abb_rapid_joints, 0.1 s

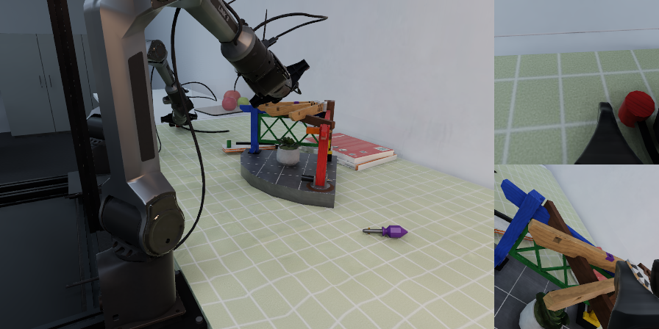R joints 26 89 -53 -48 -32 -2, 384 -13 243, 65 73 -22, 67 -41 62, 18. L joints 35 127 -65 -71 -42 34, 312 693 22, 11 88 -47, 99 -12 2, 33. Camera -46 -676 337, 42 84 -34, 89 -45 0
T_ROB_R: MoveAbsJ [25.8,89.4,-53.0,-48.3,-31.8,-2.0], vmax, fine, tool0;
T_ROB_R: g_MoveTo 18.1;
T_ROB_L: MoveAbsJ [35.3,126.6,-65.0,-70.7,-41.6,33.6], vmax, fine, tool0;
T_ROB_L: g_MoveTo 32.6;

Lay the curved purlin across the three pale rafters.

T_ROB_R: g_MoveTo 18.0;
T_ROB_L: MoveAbsJ [36.1,127.6,-66.7,-69.5,-40.1,32.6], vmax, fine, tool0;
T_ROB_L: g_MoveTo 33.6;
